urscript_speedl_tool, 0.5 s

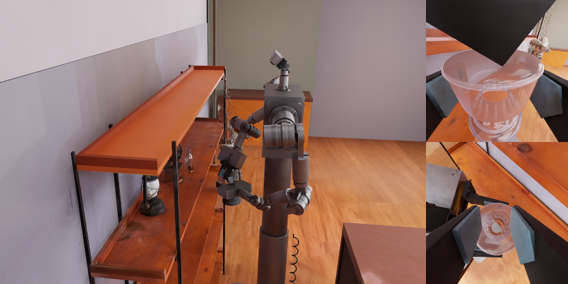R 54 848 1803, -43 83 -36, -63 0 78, 33. L 57 894 1806, -50 10 86, 86 0 51, 66. Camera 860, 0 34 94, 100 0 0

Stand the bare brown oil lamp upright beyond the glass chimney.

speedl(in_tool([0.001, 0.001, 0.004, 0.00, 0.00, 0.00]), a=5) # right
rq_move(154) # right
speedl(in_tool([-0.002, 0.002, 0.000, 0.00, 0.00, 0.01]), a=5) # left
rq_move(93) # left
